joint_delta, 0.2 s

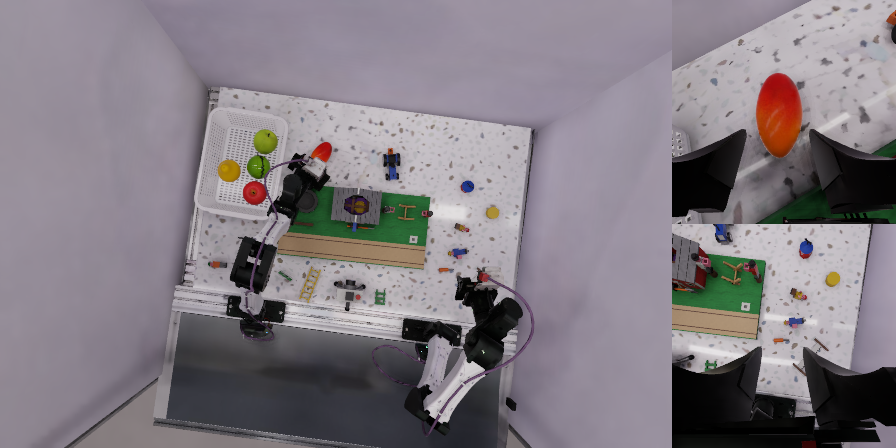R joints -26 48 61 -60 -26 -24, 211 -336 237, 75 11 -65, 15 -99 0, 52. L joints -12 121 61 35 10 13, 521 169 31, 84 -35 -41, -44 -89 -15, 84. Camera 274 52 1429, 4 1 -100, 13 -99 -1

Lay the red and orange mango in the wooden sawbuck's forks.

R500500500500500500501 L491523537519491497499
